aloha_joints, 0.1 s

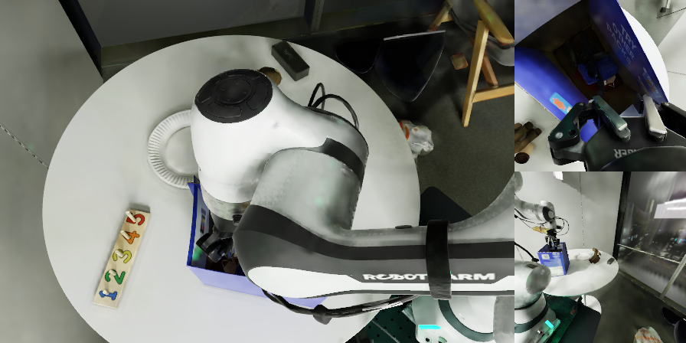R joints 18 -16 18 -134 11 118 23, 358 293 207, -6 8 -99, -10 99 9, 57. Camera 210 384 805, 34 -30 -89, -66 -76 1
[0.310, -0.284, 0.311, -2.335, 0.198, 2.064, 0.404, 0.65]

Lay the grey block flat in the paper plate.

[0.299, -0.317, 0.285, -2.220, 0.198, 1.893, 0.419, 0.64]
